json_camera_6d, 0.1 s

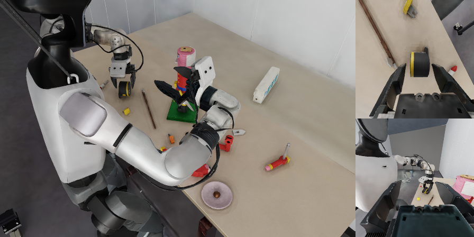R -24 -107 675, -82 -46 34, 57 -56 60, 75. L -196 -120 978, -1 81 59, -100 -2 2, 55. Camera 624, 0 -73 -69
{"right": {"position": [-0.024, -0.107, 0.675], "rotation": [0.085, -0.684, -0.724, 0.568, -0.564, 0.599], "gripper": 0.075}, "left": {"position": [-0.196, -0.120, 0.978], "rotation": [-0.028, 0.592, -0.806, -1.000, -0.023, 0.017], "gripper": 0.055}}

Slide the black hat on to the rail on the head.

{"right": {"position": [-0.024, -0.107, 0.675], "rotation": [0.086, -0.684, -0.724, 0.568, -0.564, 0.600], "gripper": 0.076}, "left": {"position": [-0.197, -0.112, 0.984], "rotation": [-0.022, 0.591, -0.806, -1.000, -0.017, 0.015], "gripper": 0.056}}
